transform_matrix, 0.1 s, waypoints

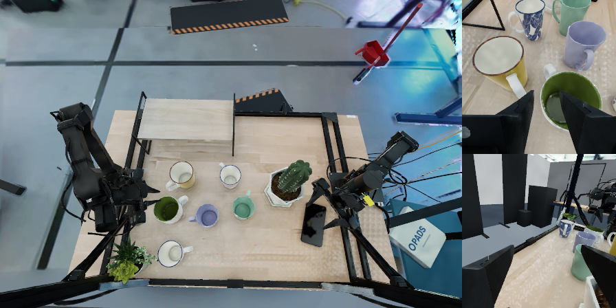R -142 -262 200, -56 83 -8, 81 56 14, 80. L -77 291 147, 19 -70 -69, -97 -23 -3, 29. Camera -253 21 932, 41 0 -91, 2 -100 0
right matrix: -0.160 0.815 -0.557 -0.142 -0.010 0.563 0.826 -0.262 0.987 0.138 -0.082 0.200; gripper: 0.080
left matrix: 0.139 -0.973 0.186 -0.077 -0.673 -0.231 -0.703 0.291 0.727 -0.027 -0.686 0.147; gripper: 0.029

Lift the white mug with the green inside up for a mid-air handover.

right matrix: -0.161 0.815 -0.557 -0.142 -0.010 0.563 0.826 -0.262 0.987 0.138 -0.082 0.199
left matrix: 0.145 -0.973 0.177 -0.073 -0.669 -0.229 -0.707 0.283 0.729 -0.015 -0.684 0.121; gripper: 0.028
